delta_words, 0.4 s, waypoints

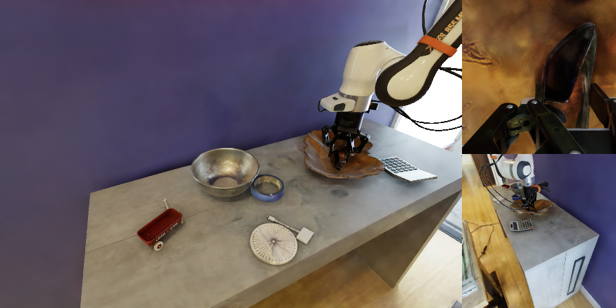R 358 415 635, 1 100 -2, 79 -2 -61, 52. Camera 446, -1 54 84, 100 1 0

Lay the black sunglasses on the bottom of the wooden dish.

R left 3 down 5 away 5 tipaway 1 ccw 1 open 19
